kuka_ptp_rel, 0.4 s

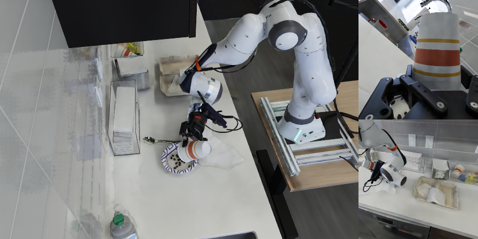R joints -3 22 -6 -135 99 93 -28, 524 186 288, 29 96 -2, 64 -18 75, 79. Camera 651 839 1284, -8 -63 -77, -99 12 0

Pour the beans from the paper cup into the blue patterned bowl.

PTP_REL {A1 -0.17, A2 0.20, A3 0.00, A4 0.44, A5 -0.02, A6 0.26, A7 4.63}
GRIP(79.0)
